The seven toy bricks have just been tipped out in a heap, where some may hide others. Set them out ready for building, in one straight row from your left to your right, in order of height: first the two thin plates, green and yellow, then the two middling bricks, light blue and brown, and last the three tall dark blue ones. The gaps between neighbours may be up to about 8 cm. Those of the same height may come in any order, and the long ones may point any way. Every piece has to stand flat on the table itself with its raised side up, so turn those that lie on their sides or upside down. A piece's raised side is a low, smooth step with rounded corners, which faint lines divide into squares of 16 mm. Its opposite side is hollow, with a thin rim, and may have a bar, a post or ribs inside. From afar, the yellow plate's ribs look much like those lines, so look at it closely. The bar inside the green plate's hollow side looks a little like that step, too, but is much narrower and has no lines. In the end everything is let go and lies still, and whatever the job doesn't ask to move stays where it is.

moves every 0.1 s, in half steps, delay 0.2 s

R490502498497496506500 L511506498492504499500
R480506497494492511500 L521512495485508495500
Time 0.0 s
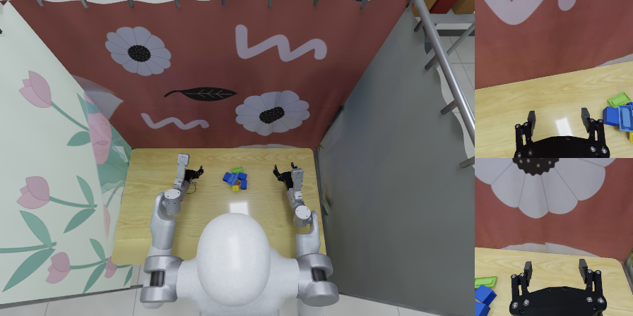C566 R550778362484526595599500516071e564770219 L445780362514559580599498484071e417771241

R474506496491488517490 L529514499479512494488
R472508495489488518489e518500511 L531516497477512494488e423464558
R474508498489488516492e520500513 L522514500478512498492
R472508497489486514500 L525516498478514498500
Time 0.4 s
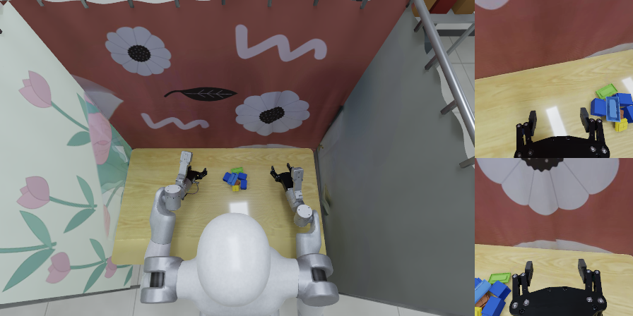C566 R545779361475529592597511522066e564771220 L450784360522568570597491479064e414770246

R453512492483480528491 L541526495464520494491e430436590
R439518490477474539491 L556538491451526490491e430412618
R448514493482478534488 L543532497456524495491e449418609
R464510498488484524492 L523520506470516499500
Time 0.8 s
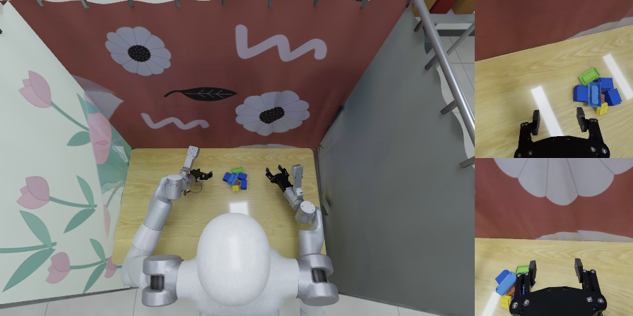C566 R536782359458533584589531533056e566771224 L460789357535580549593479469055e401760260

R466508496488484520495e512504524 L528516501474514496500
R466510496488484520500e514502527 L531518499474514496500e490438569
R466510496488484520500 L529518499474514496500e492430572
R464512496486484522500 L524518500474514496500
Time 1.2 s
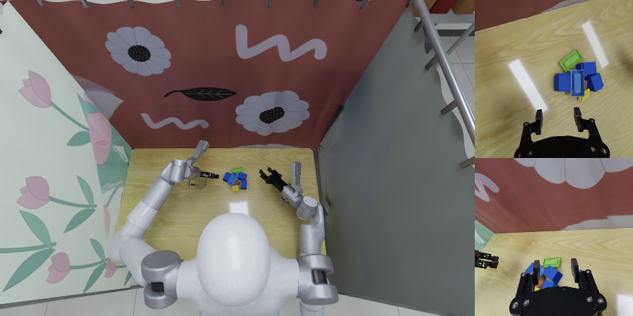C566 R527784358439531573575552540047e567773230 L469795356544587520586464464049e396746279

R464510496487484520500 L526518500474514496500
R464508496488486520500 L531518499474514496500
R449512491483478530500 L535524498474516496500
R433518489477472541500 L539532496472516497500
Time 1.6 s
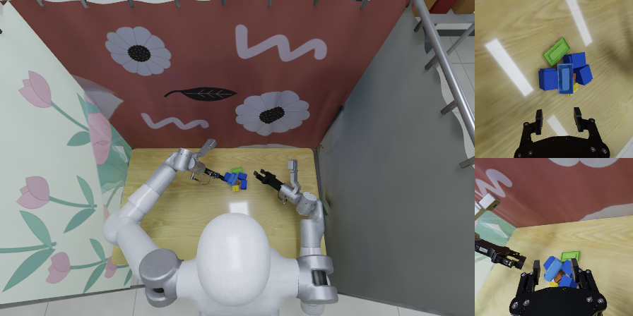C566 R520786357429528564563565542047e568773235 L475799354549587500581454464049e397735291

R434518493477472541500 L531534497482510501500
R438516494478472537500e512498561 L518532501495504503500
R454512496484480526500e514496549 L513524496e516482515
R474512500489488514500 L511518494e510474516
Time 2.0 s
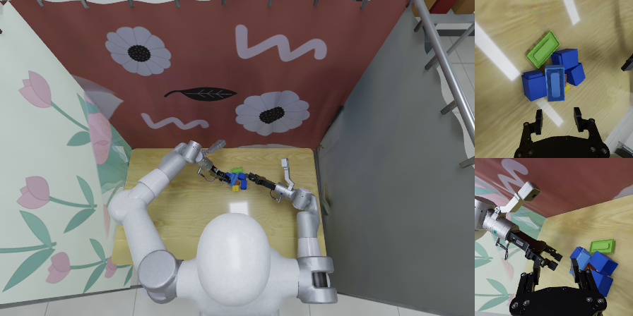C566 R506789354410511543530587539047e568774244 L482806353551585483577447464049e407725304

R488504498495494507500 L498506502
R496502499
hold
hold
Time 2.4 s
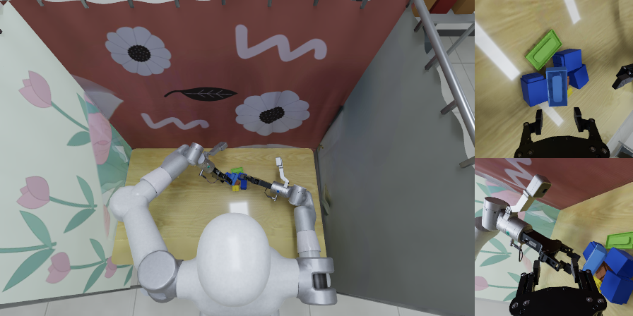C566 R503790353408507538522591536047e569774250 L483808352550585482577447465049e408723305

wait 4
L509512497
L517526495
L522538489
L520542487e524500512
L514532490e520490513
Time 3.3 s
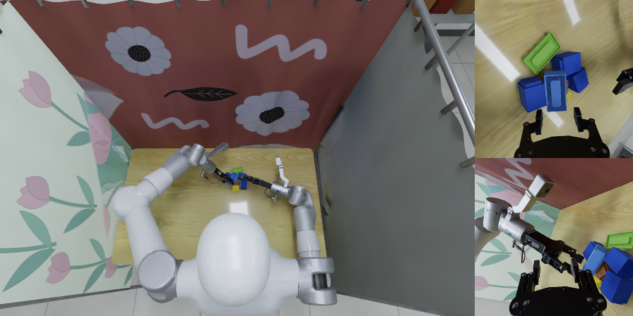C566 R502790353408507538522591536047e569774250 L486812352551584483577447464049e410723306

L503518496
L500506502500500502470
L500502500500500502470
L500502500500500502479
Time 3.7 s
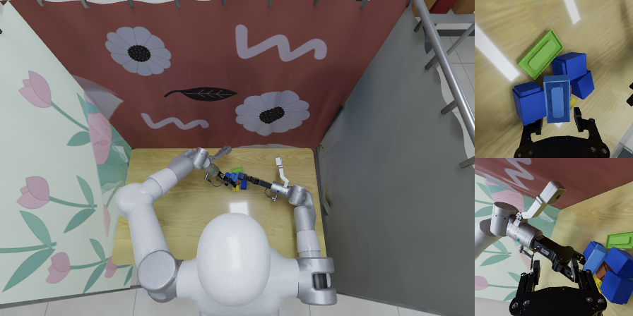C566 R502790353408507538522591536047e569774250 L488816351551584482577447465039e413723307

L500500500500500502488
L500500500500500500488
L498500500500500500488
L496492501
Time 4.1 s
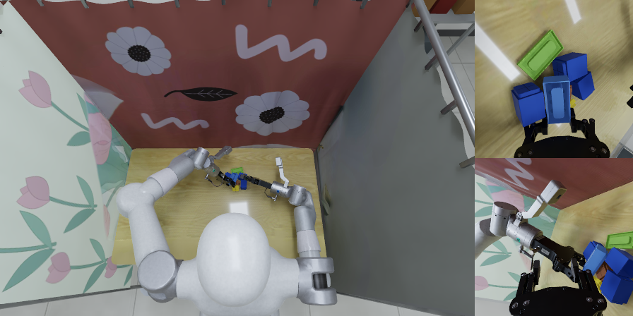C566 R502790353408507538522591536047e569774250 L488816351550585482577447465031e413723308

L496484501
L495460503
L497438504e483450505
L499438506e487446506
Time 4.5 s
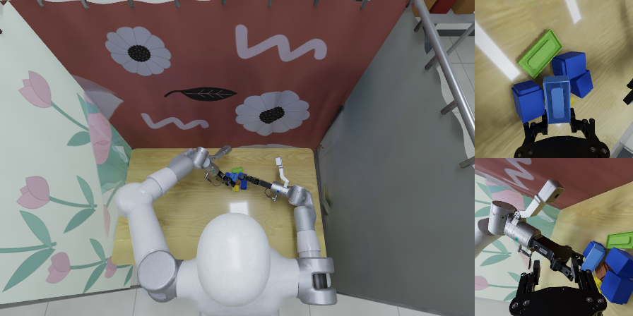C566 R502790353408507538522591536047e569774250 L488814350550585482577447465031e412722308

L495450505
L496476501
L498492502
hold
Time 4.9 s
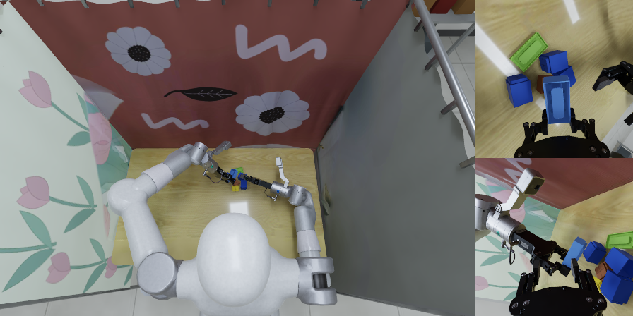C566 R502790353408507538522591536047e569774250 L487803351550585482577447465031e409714308

hold
L498498498501498494490
L496494497502494486490
L490490496503486470490
L487486494505482460490
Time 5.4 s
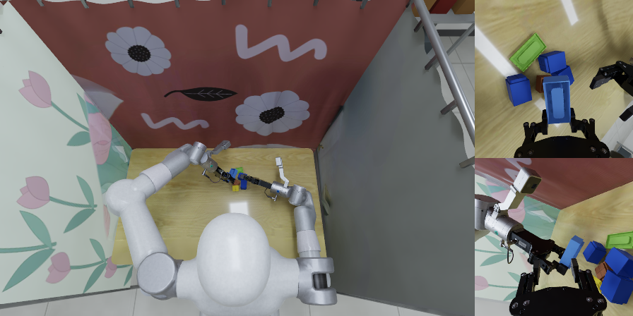C566 R502790353408507538522591536047e569774250 L487802351554583484575444465031e406715306

R490500498497496506500 L481486491504478454490e433524442
R480500499494492511500e509496520 L484482489505476448490
R462500498488488522500e502494537 L478486488505476448490
R452502498485484530500 L478488488504476450490
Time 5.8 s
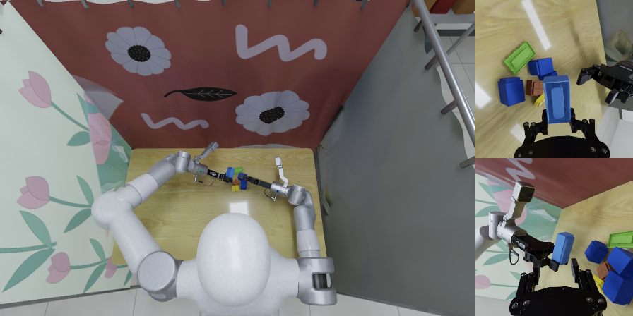C566 R501790353407505536518592535047e569773251 L486798351577564495560425471031e396718298

R447502499485484528500 L480486488504476450490
R446498505490488523500 L480486488505476448490
R456494507494494511500 L479490490504478452490
R464494508 L479494490503480456490
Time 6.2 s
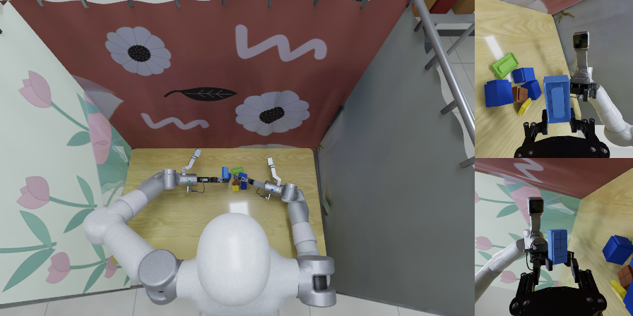C566 R492791352404490526498596527047e568773259 L482793349595530512532409475031e389726287

R477494506 L487496494501484468490
R483494503e504496511 L493500495499490480490e505534481
R491498503e509496508 L498498498500494490490e502520486
hold
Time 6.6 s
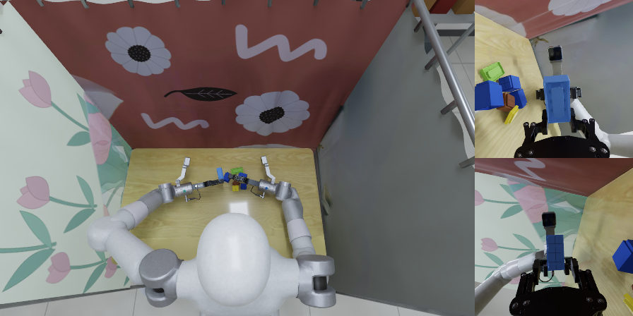C566 R486789353404487525493597524047e564772263 L479791348597501525508403475031e389734282

hold
hold
hold
R491500503500498500500
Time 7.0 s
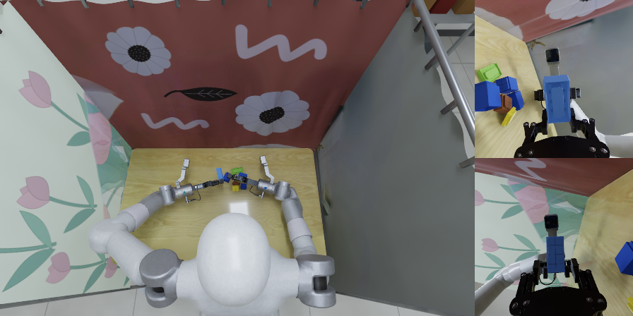C566 R485790353404487525494597525047e565772264 L479791348596500526507403476031e389735281

R481500505500494500500
R464494508
R451490512
R452490510
R456490507e488494520
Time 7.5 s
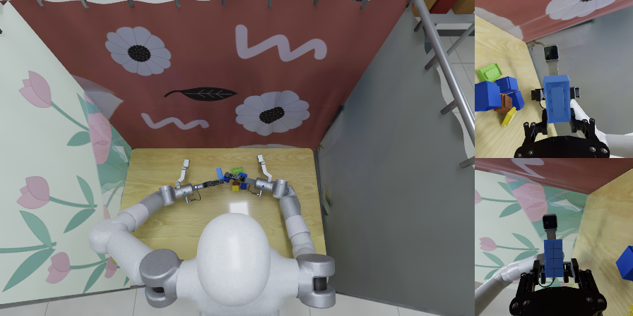C566 R480790355403488523494597524047e563771267 L479791348596500526507403476031e389735281

R471494505e499494516
R486498502
R498500502500498500470
R498498500500498500470
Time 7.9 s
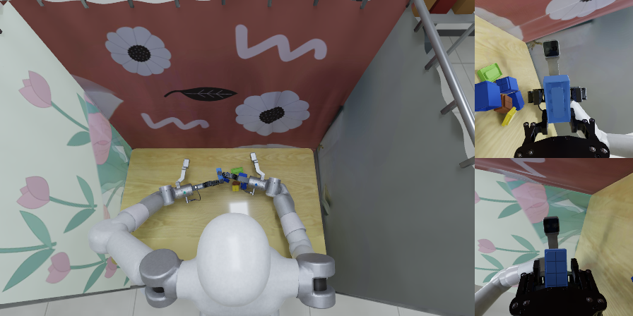C566 R474789356403488522493597525047e561771269 L479791348596500526507403476031e389735281

R500498500500500500480
R500500500500500500487
R500500500500500500487
R500500500500500500487
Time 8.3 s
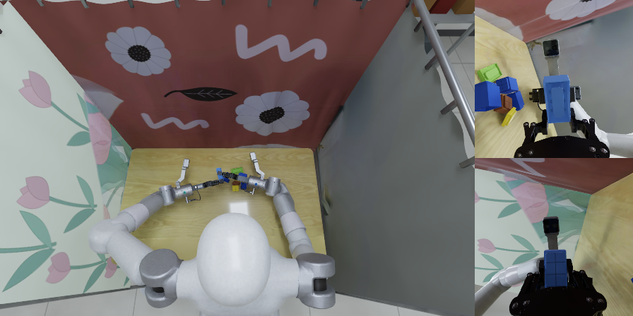C566 R474789356403488522493597524031e561770270 L479791348596500526507403476031e389735281

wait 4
L500500500500502500514
L500500500500502500513
L500500502502500500510
hold
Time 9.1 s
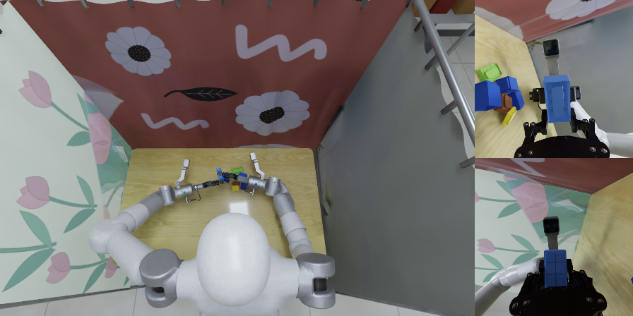C566 R474789356403488522493597524031e561770270 L478791348596500526507403476041e389735281

hold
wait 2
L488498496
L475498494
R499504494507496493490 L456500495511498510500
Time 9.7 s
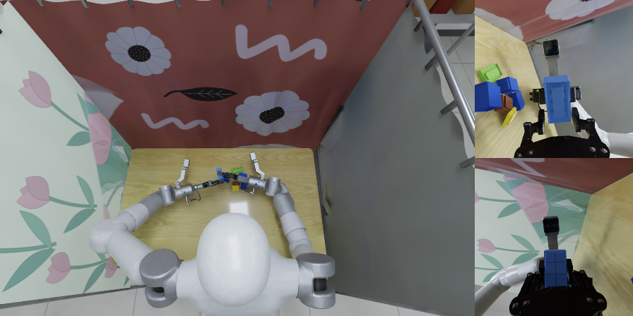C566 R474789356403488522493597524031e561770270 L478791348597500526507403475042e388735281

R498508488512492488490 L448502495521496520500
R498514477524484478490 L449498502534494530500
R495520469534476467490 L455496503542494538500
R497522467541472462490 L458492507546494538500
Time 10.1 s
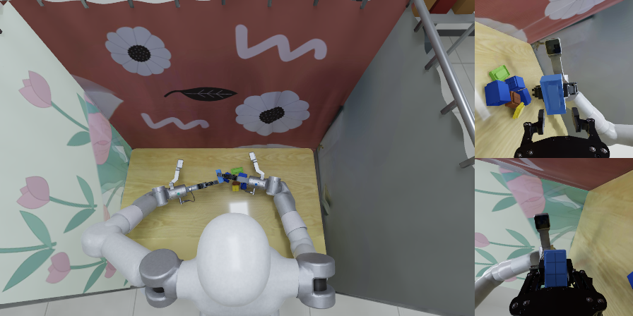C566 R473791353401495515500595533031e564769272 L469791346596509528520410462042e384730276

R498522465543472461490 L458492507548494538500
R498524463541472458490 L461492506548494538500
R496524463541470458490 L461490506546492538500e473472453
R496522463541470460490 L461492506546492540500e478474452
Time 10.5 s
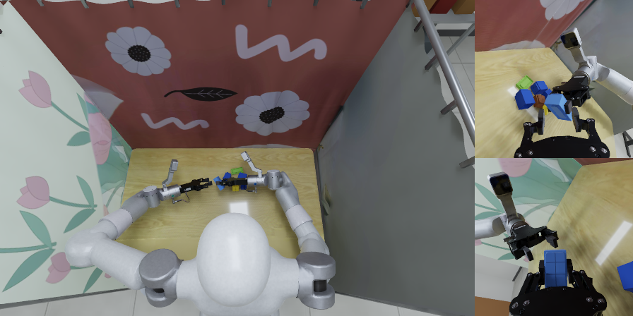C566 R473797345403522497516579560031e571765277 L461791348589524538544438435042e377723269

R496522463543470461490 L461492506546492538500
R496524463543470461490 L461492504546494538500
R496524463541470460490 L461494504546494538500
R496522463541470460490 L461494504546494538500
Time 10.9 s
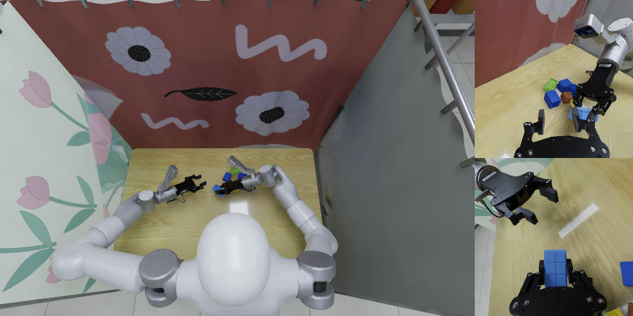C566 R472802339413548489521555581031e576761281 L454790349580533550559474424042e374718262

R496522461541470460490 L461494502546492538500
R494522461541470460490 L464496500542492538500
R494522463541470462490 L465498500539494535500
R489530470531476471490 L476498500528496525500
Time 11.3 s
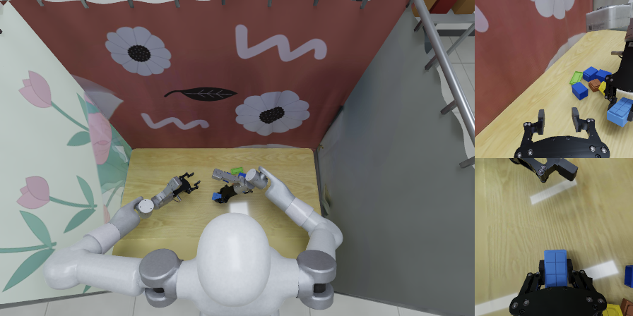C566 R472809330437577493512519597031e577757287 L445788351565534568563524427042e372714256

R486536475524482478490 L482500499520496515500
R488540486512490488490 L490502498509498508500
R488536490505494495490 L496504497
R494528499 L498502498
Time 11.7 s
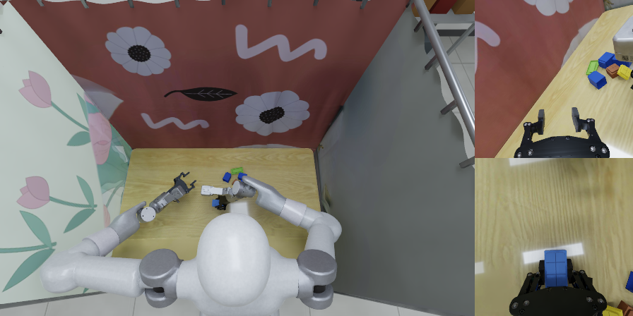C566 R470816325451587500501501600031e575755290 L442788351560531574560544433042e371713254

R497516495
R498506498
hold
hold
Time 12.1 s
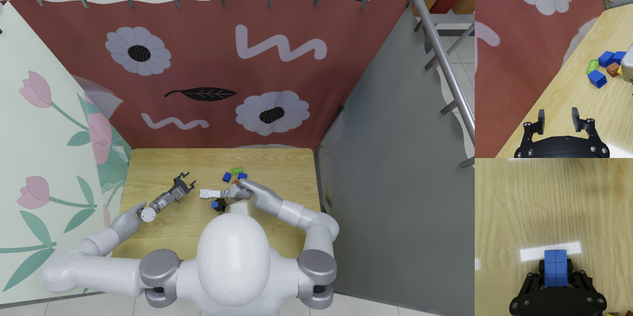C566 R470820325452588500500500600031e573755290 L442788351560531574560544433042e371713254

hold
R498500500500500500514
R498500500500500502514
R498500500500500502512
hold
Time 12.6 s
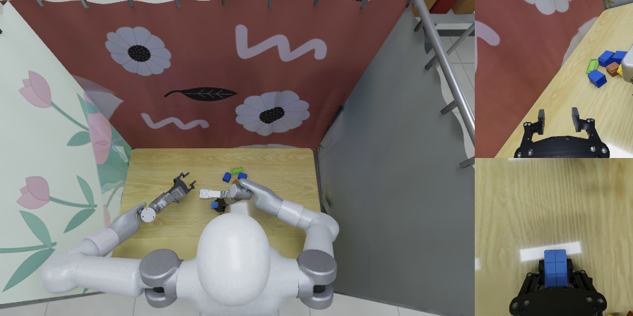C566 R470820325452588500500500600041e573755290 L442788351559531574560544433042e371713254

hold
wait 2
R504488501
R508478499
R516460513501498496500
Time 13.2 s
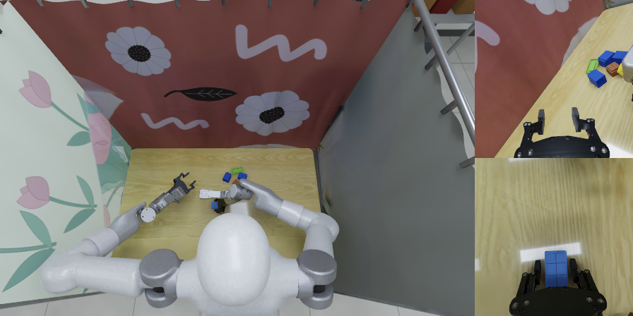C566 R470820325452588500500500600044e573755291 L442788351559531574560544433042e371713254

R522450524501498492500
R529454556505494485500
R536466575504490476500
R540472602507488471500
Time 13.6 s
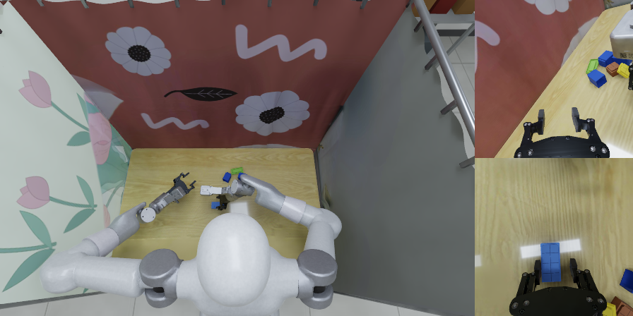C566 R474812329457590498498501600044e573748296 L442788351559531574560544433042e371713254

R536474610507486471500
R536476611507486469500
R536476610507488469500
R533476605507488469500
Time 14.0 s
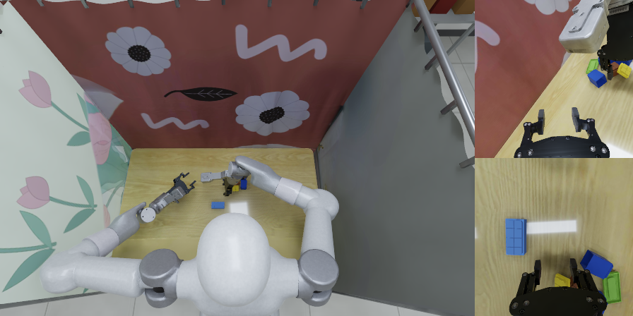C566 R482809346474596497490501600044e567735307 L442788351559531574560544433042e371713254

R534480601507488471500
R524492577506490477500
R517504556505494483500e428468504
R506518525502496490500e451484500
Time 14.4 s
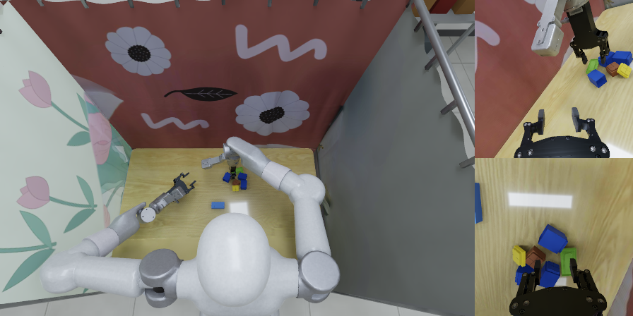C566 R490806367496600499482500598044e551723314 L442788351559531574560544433042e371713254

R504522515503498494500
R500522500
R499518496
R498510498
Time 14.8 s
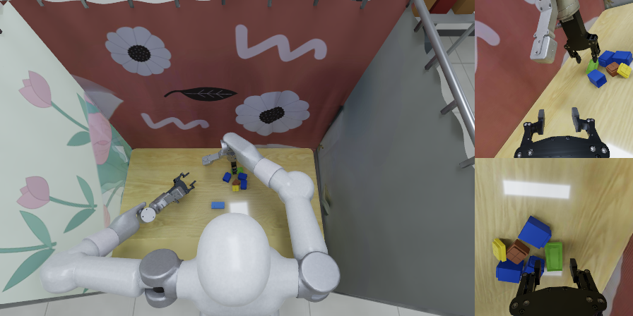C566 R491810371500600500480500598044e543721314 L442788351559531574560544433042e371713254

R498504498
hold
hold
hold
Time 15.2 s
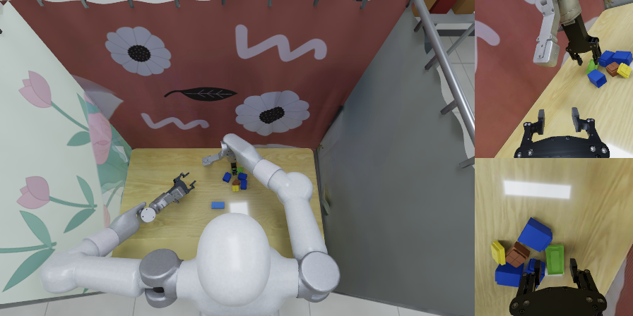C566 R491811371500600500480500598044e542722313 L442788351559531574560544433042e371713254

R500516500
R498530500
R498544498
R499548496
R501536496
R499520496
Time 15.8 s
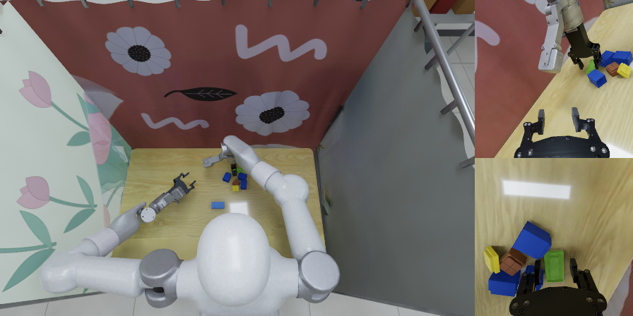C566 R491818371500600500480500598044e539725312 L442788351559531574560544433042e371713254

R500506500500498500473
R500502500500498500473
R502500500500500500481
R502500500500500500488
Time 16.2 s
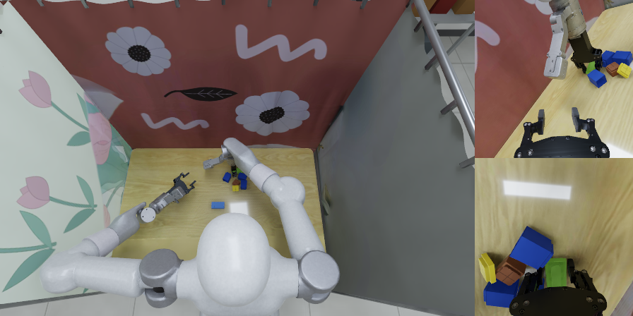C566 R491821371500600500479500598030e537727311 L442788351559531574560544433042e371713254

R502500500500500500488
R502500500500500500488
R500492500
R500484500
R502458502
R502438502
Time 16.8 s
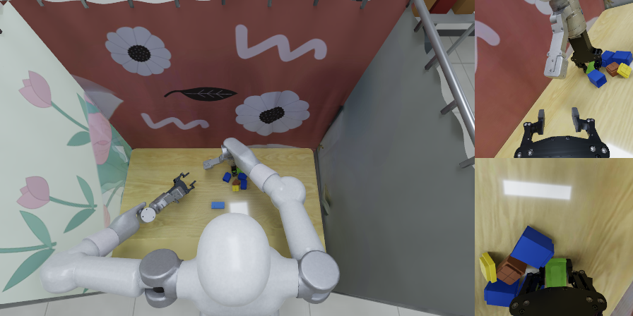C566 R491820370500600500479500598030e539725312 L442788351559531574560544433042e371713254

R499436504
R499446504e518458513
R500470502e509470508
R505486509
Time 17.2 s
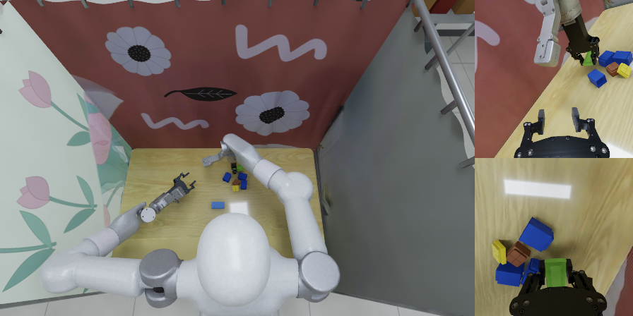C566 R490809369499600499479501598030e543721314 L442788351559531574560544433042e371713254

hold
hold
hold
R498498500499508506490 L508500499508506501500
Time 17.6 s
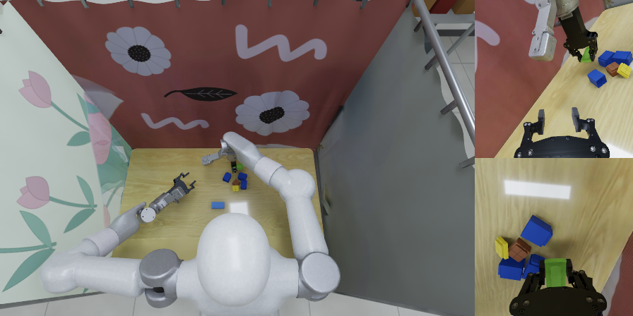C566 R491807371500600500479500598030e545718315 L442788351559531574560544433042e372713255

R496498497498514514490 L515500496518510503500
R496496497495528528490 L530506493534518506500
R497496495493538539490 L542508489545526510500
R501496494492544545490 L551512486551528511500
R501496492492546545490 L551512488553530511500
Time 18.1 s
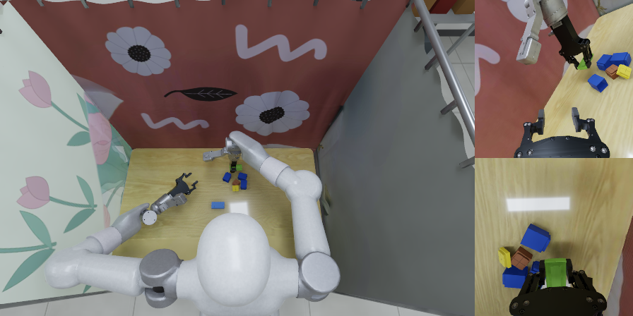C566 R489806371481598500497500600030e554722314 L447787350568517571549562439042e373718259

R500496490490546547490 L551512486553530511500
R498498488490546547490 L550510490555530511500
R495494483485546544490 L549508496545526508500
R488486474479544543490 L546506504537520506500
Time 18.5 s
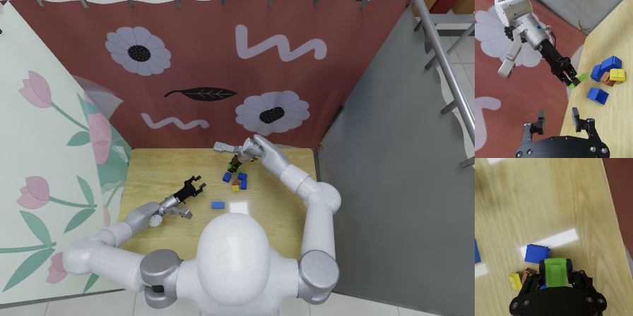C566 R487803370451587507529508595030e571733307 L458789346582497557531587461042e379729267

R475472467471542540490 L541502511522510504500
R468464462463540538490 L536498516508504501500
R467466466458536535490 L526496513
R471472469454534535490 L518494513e508512501
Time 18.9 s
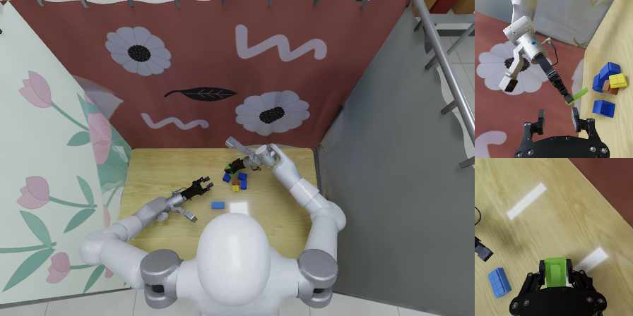C566 R483797365431571511550537578031e577747296 L466790347587491548525593473042e384735272

R477482478450530532490e480534474 L509498508e505510497
R484492485446524530490e480520487
R498500498447524524490
R492492497445524527490
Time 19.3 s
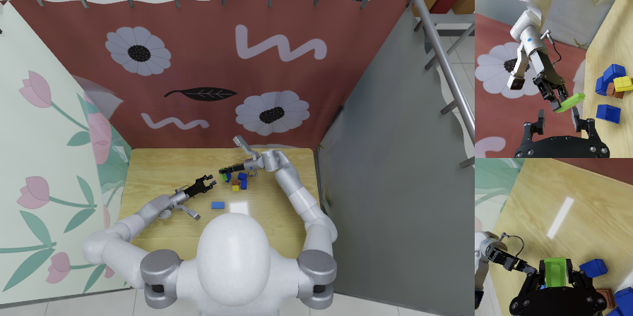C566 R479793361418557504552571547031e574755290 L468789349587490548525593474042e385737273

R489494492444524529490e493506495
R496500497445524525490
R500502498447522524490
R497500495449520524490
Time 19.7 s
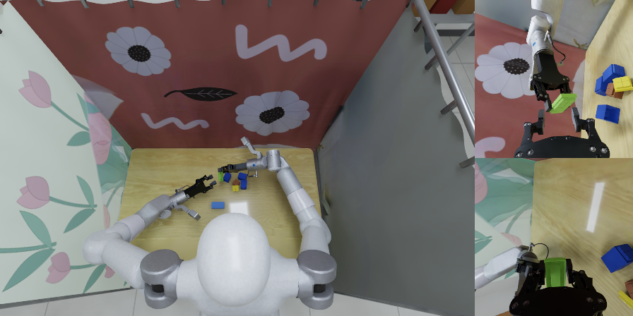C566 R477790360408540500540592506031e570758288 L468789349587490548525593474042e385737273

R496500497463516518490e513500494
R498504498476512512490e520496499
R506508499489506502490
R506506501
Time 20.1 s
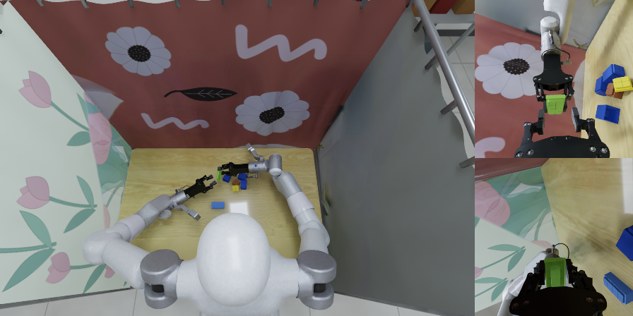C566 R475789359403526501524594476030e570759287 L468789349587490548525593474042e385737273

hold
hold
hold
L511498506500498500500
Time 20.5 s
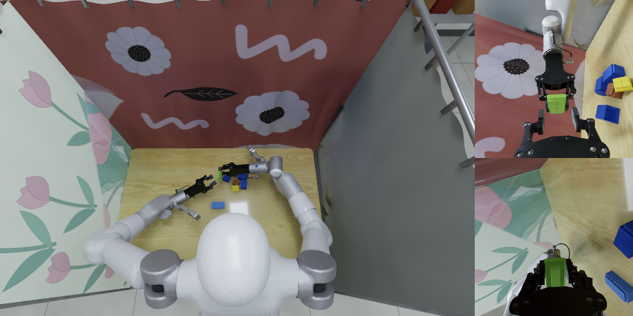C566 R476790359404526502525593474030e571759287 L468789349587490548525593474042e385737273

L520496512500496500500
L532494517
L537494520
L528492517
L514494513
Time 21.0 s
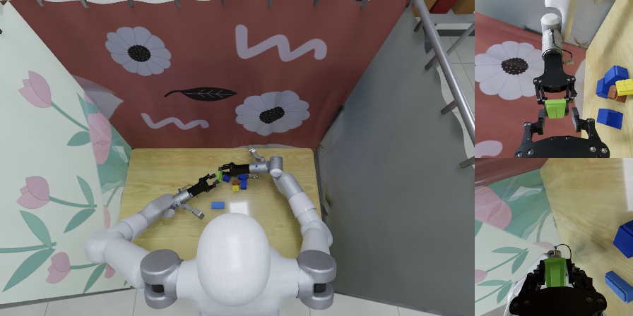C566 R476790359404526502525593474030e572759287 L474789351587491549525593473042e386738274

L503496507502498500476
L501496504502498500476
L500498502500500500483
L500498502500500500488
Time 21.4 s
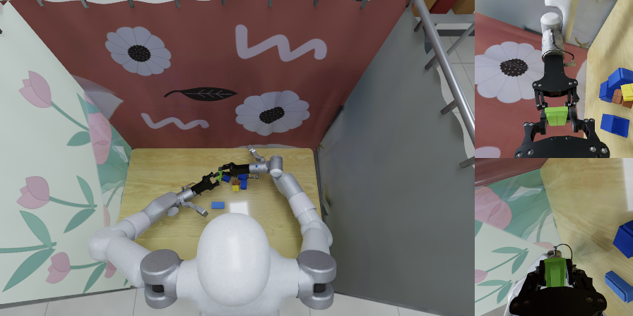C566 R476790359404527502525593474031e572759287 L475788353586490550526593474030e387739275

L500498502500500500488
L500498502500500500488
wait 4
R500500500500498500514
R500500500500498500513
R498500500500500500510
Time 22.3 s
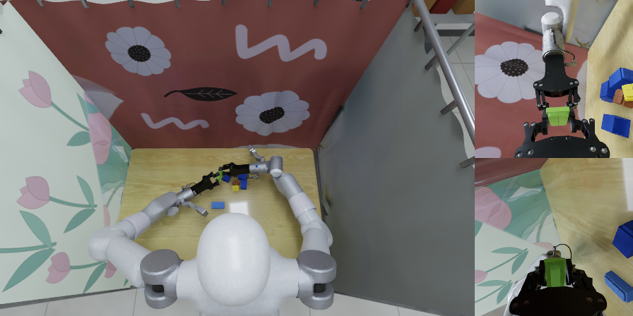C566 R477790359404526502525593474032e572759287 L476788353586490549525593474030e387739275

hold
hold
hold
hold
